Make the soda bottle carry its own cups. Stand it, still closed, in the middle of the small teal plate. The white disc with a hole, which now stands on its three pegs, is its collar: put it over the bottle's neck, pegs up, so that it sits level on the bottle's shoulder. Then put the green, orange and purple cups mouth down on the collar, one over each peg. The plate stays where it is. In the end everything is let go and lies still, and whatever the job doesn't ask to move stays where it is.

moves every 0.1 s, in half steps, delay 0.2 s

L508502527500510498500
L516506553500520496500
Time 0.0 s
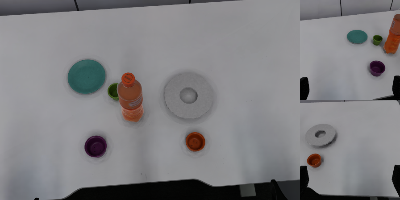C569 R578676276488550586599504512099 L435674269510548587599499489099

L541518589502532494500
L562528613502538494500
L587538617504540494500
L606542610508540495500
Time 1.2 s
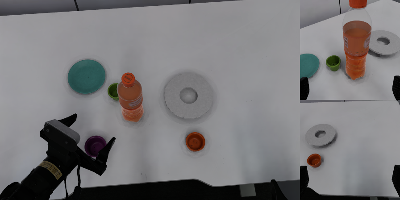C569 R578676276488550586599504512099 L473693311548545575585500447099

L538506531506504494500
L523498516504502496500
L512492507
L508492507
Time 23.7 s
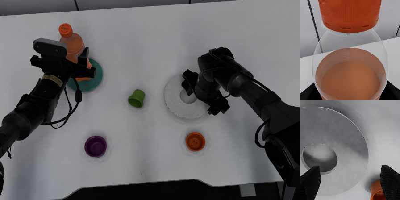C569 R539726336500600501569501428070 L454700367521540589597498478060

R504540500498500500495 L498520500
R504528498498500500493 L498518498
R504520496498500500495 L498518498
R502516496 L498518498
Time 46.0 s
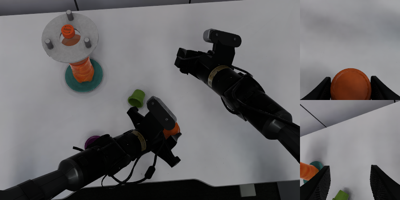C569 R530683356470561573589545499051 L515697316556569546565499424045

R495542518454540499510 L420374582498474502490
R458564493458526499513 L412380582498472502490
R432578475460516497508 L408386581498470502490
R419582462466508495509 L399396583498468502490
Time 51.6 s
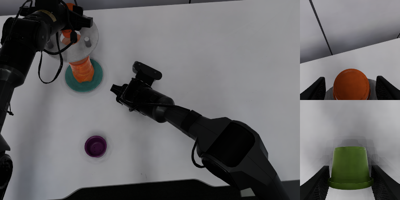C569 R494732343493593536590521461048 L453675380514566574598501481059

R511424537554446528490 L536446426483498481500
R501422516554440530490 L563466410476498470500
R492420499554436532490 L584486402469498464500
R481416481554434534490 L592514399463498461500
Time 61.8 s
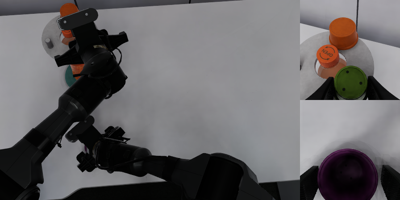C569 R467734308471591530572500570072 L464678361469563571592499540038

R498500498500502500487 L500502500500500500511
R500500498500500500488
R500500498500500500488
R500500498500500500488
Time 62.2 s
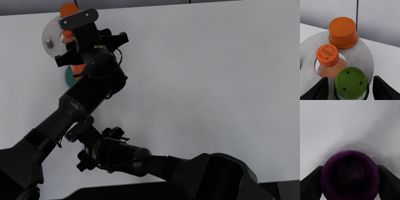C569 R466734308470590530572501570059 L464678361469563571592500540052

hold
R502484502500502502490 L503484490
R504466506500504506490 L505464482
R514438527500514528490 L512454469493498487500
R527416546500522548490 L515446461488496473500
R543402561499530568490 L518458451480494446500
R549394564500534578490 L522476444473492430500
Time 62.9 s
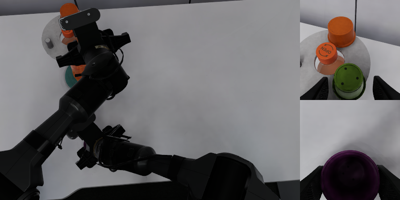C569 R467728310464588531574506567059 L466676359471565570592498540052

R560384555502532584490 L525492440468490419509
R567380545503530587490 L527498440466490415509
R576374532510526585490 L531502438466492413510
R582372524510524583490 L535508436467492411506
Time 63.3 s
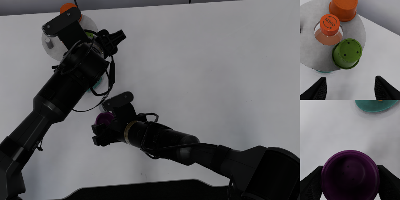C569 R477710320435563542575543551059 L470674348498583555581469549060

R581380512511520573490 L537508437469492411509
R578392504511516565490 L539506439469492411506
R562416497510510549490 L539502439471492412509
R551436494511508537490 L537500441471492412506
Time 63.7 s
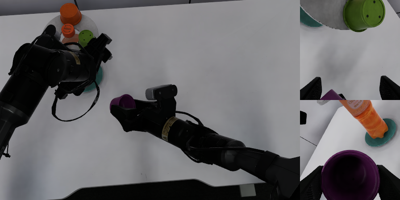C569 R488693323422534553559567545059 L474677338531586540560449562070

R530462496506506521490 L534496442472490414500
R514480497505502510490 L532494444472490414500
R508492501 L530488452476490420500
R506498500 L525486458479492428500
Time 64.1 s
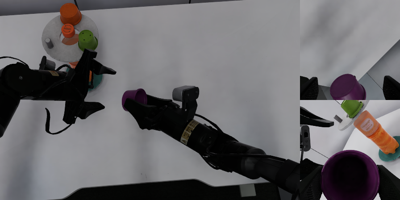C569 R495683323420516557548575546059 L480681327566570527529442576076

R506500500 L521482467486494443500
R506500500 L514480475490496453500
R504500500 L509478487496498470500
L504480494501500482500
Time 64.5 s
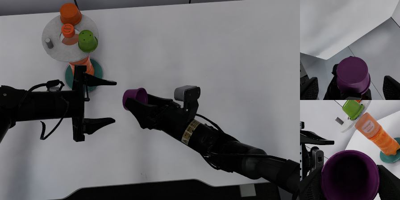C569 R495683323420515558547575546059 L484682320586544525502448586076

L502484498503500490500
L500486500502500494500
L500488500
L500488500
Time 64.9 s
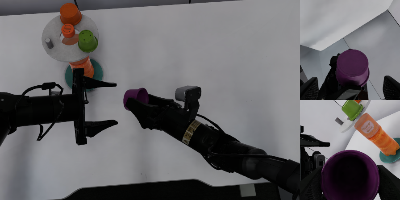C569 R495683323420514558547575546059 L485681319588540525499449586076

L500488500
L500492498
L500494498
hold
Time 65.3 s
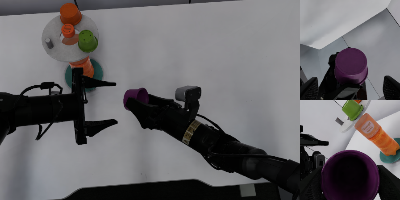C569 R495683323420514558547575547059 L485680319589538525498449586076

hold
hold
hold
hold
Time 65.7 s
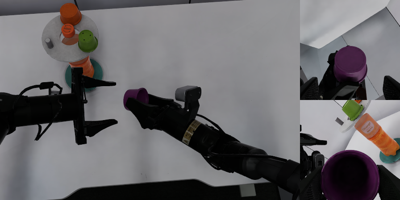C569 R495683323420514558547575547059 L485679319589538525498448585076

L523510508
L545520513
L561528521
L564534527
L552526526
L538518523
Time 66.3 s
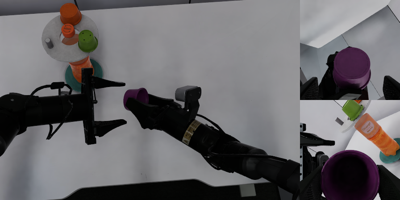C569 R496683323420514558547575547059 L492682320590537524498449586076

L523510518502498502461
L513508513502498502461
L507506513502498502475
L505506508502500502485
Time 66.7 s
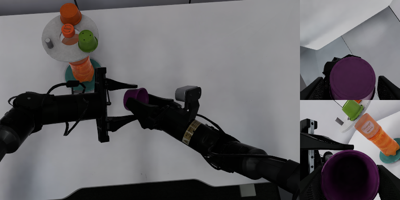C569 R496683323420514558547575547059 L496684322589537526497448586053

L505506508500500502486
L505506508500500502486
R498498500498500500521 L505506508
R498498498498500500521 L504506506
R498498498498500500514 L502504502
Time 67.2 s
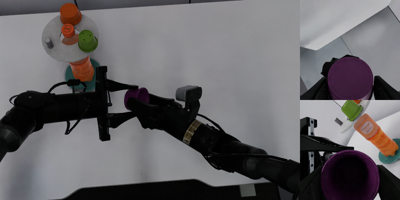C569 R496683323420514558547575547062 L497684322589537525497448586053

hold
hold
hold
hold
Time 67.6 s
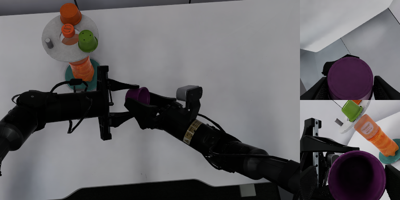C569 R496683323420515558547575547078 L497685323589538526497448586053

R519496487
R538492473
R551494464 L476490504517500507490
R551498462 L449482510533500515490
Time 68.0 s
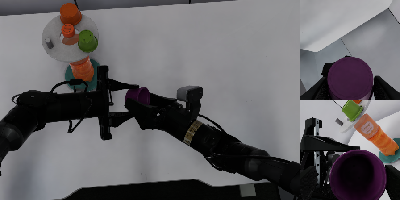C569 R497682322420515558547575546078 L497685323589538526497448586053

R547500463 L410470517562502529490
R545504465 L380464519579504538490
R542504469 L370462520590510551490
R538506473 L372462520594514557490
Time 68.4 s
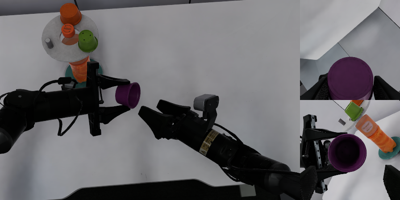C569 R505679316420513558546576546078 L489680326586539533503431573053

R534508476 L384460521593520565490
R530510478 L392456528593524569490
R525512482 L403452537591530573490
R521512484 L410454543588534577490
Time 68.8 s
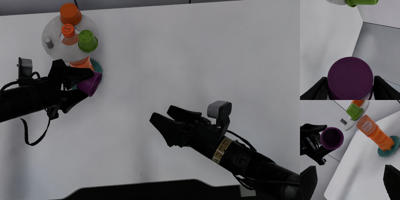C569 R511678312420513558546576547078 L466673332575544550537410523053

R515512489 L422458552584540581490
R509514493 L429468563578542582490
R506514496 L440484576572546582490
R504514496 L449492584568550581490
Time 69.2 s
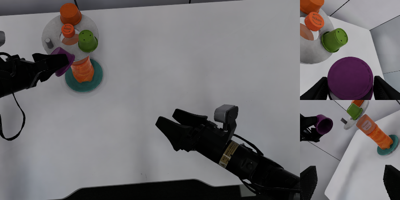C569 R513678310420513558546576547078 L453664341567547558571435471053

R504514496 L463506585559548573490
R504514498 L474518582551544566490
R504510498 L484534559535532547490
R502506498 L487544539522522532490
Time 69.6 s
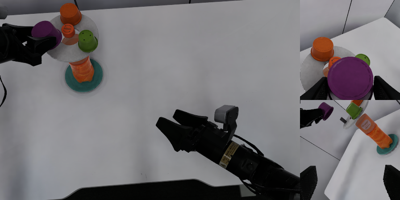C569 R513678310420514558546576546078 L446663356561553559575483436053

R500504498 L495532518509512517490
L497518508503506508490
L498506506
L498502504
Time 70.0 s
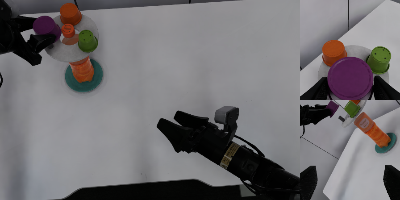C569 R514679310420514558547575546078 L445668360561556556569498428053

L498504504
L498504502
L498504502
hold
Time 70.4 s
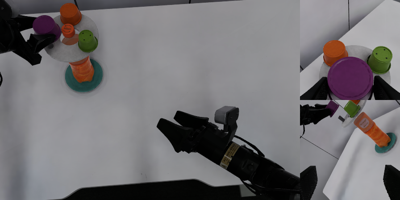C569 R514679310420514558547575546078 L445668360560556556569499428053

hold
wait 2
L494520496
L487540491502498502490
L489556491
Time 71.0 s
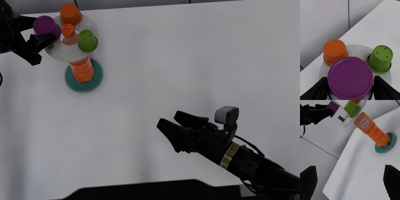C569 R514679310420514558547575546078 L445668360560557556569499427053

L492558493
L494538498
L494526500
L494516500
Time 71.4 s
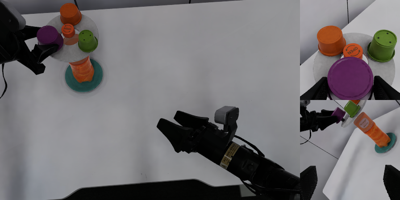C569 R514679310420514558547575546078 L444677359560558556568501426053

L494510498
L494508498
L494506498
L494506498498498496514
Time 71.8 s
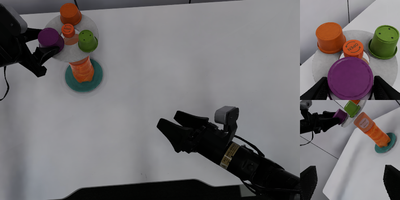C569 R514679310420514558547575546078 L444679359560557557568502426053

L496506498498498496513
L496506498498498496509
L498504498
hold
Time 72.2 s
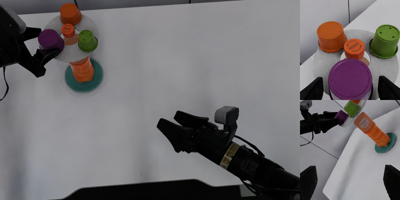C569 R514679310420514558547575546078 L444679359560556557568501427064

hold
L493482491
L485464483
L474438474
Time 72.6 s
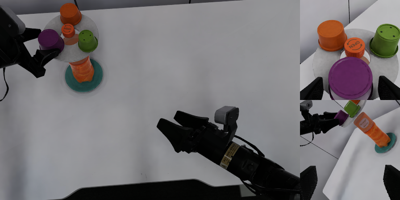C569 R514679310420514558547575546078 L443679359560556557569500428064

L471412464
L473410464
L476420466
L488448477
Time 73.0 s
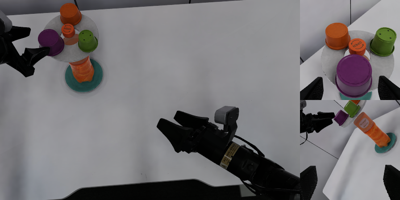C569 R514679310420514558547575546078 L439672356560556557570499428064

L495468486
L501480492
L503484492
L500484494
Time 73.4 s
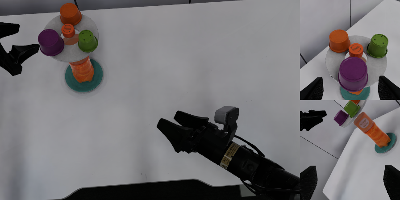C569 R514679310420514558547575546078 L436666354560556557570499428064

L500484494
L500486496
L500490496
L500496498
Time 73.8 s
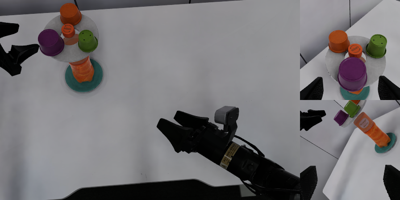C569 R514679310420514558547575546078 L436665353560556557569500428064

hold
hold
hold
hold
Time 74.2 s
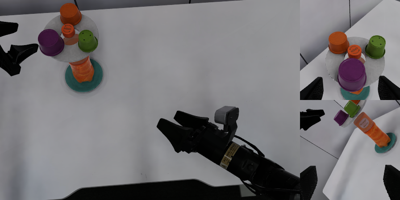C569 R514679310420514558547575546078 L436664353560556557569500428064

hold
hold
hold
hold
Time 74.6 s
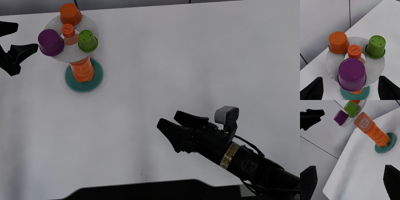C569 R514679310420514558547575546078 L436664353560556557569500428064

hold
hold
hold
hold
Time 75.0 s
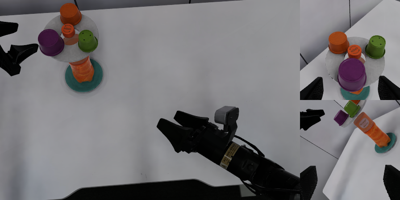C569 R514679310420514558547575546078 L436664353560556557569500428064

hold
hold
hold
hold
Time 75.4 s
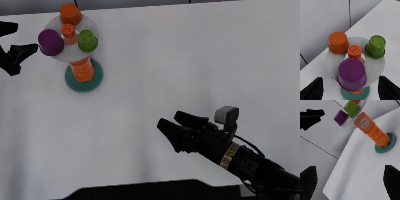C569 R514679310420514558547575546078 L436664353560556557569500428064

done
